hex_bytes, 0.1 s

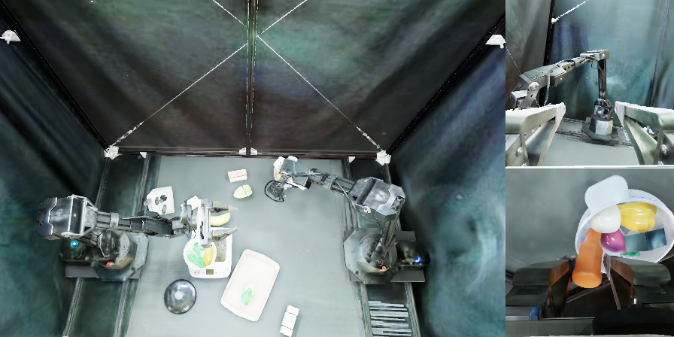R 205 1134 514, 27 93 25, -70 2 71, 29. L -32 936 276, 96 -25 9, 6 -14 -99, 60. Camera 1217, 2 90 43, 100 -3 0

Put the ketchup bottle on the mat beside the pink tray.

7AF7FB73A7F97FE808B35800800800800800800000
